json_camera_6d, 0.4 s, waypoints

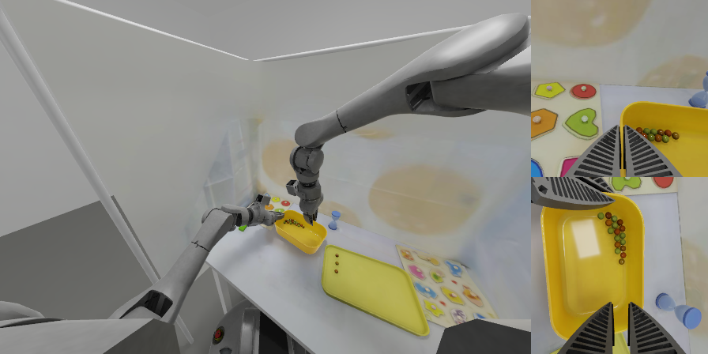R 206 193 657, 26 74 62, 66 -60 45, 19. L 88 200 784, 66 17 73, 71 17 -68, 4. Base. Camera 592, 0 -89 -46
{"right": {"position": [0.206, 0.193, 0.657], "rotation": [-0.709, -0.292, 0.642, 0.657, -0.604, 0.451], "gripper": 0.019}, "left": {"position": [0.088, 0.200, 0.784], "rotation": [0.237, -0.971, 0.012, 0.713, 0.165, -0.682], "gripper": 0.004}, "base": [0.000, 0.000, 0.000]}

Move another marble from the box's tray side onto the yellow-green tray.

{"right": {"position": [0.190, 0.228, 0.735], "rotation": [-0.732, -0.311, 0.607, 0.639, -0.622, 0.453], "gripper": 0.019}, "left": {"position": [0.088, 0.200, 0.784], "rotation": [0.237, -0.971, 0.013, 0.713, 0.164, -0.682], "gripper": 0.000}, "base": [0.000, 0.000, 0.000]}
